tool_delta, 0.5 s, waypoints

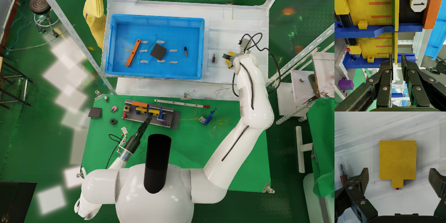R 389 994 627, 20 79 57, 93 3 -38, 89. L -101 1203 334, 51 0 86, 0 -100 0, 13. Camera 1347, 1 95 30, 100 -1 0

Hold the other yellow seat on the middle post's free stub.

R492501523500500500501 L500500500500500500501
